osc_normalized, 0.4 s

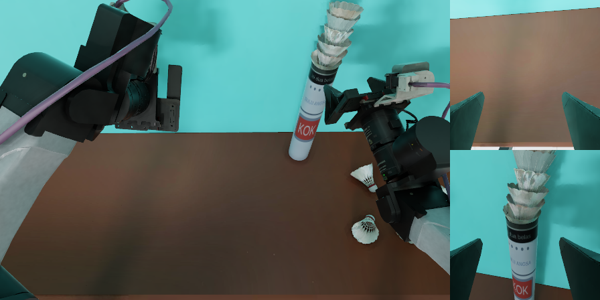R 442 -229 363, 95 20 24, 21 -98 0, 87. L 368 149 364, 75 2 -66, -4 -100 -8, 87. Camera -7 -2 770, 59 2 -81, 1 -100 -1

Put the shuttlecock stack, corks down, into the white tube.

[-0.004, 0.002, 0.018, 0.000, 0.000, 0.000, -0.99, 0.000, 0.000, 0.000, 0.000, 0.000, 0.000, -1.00]
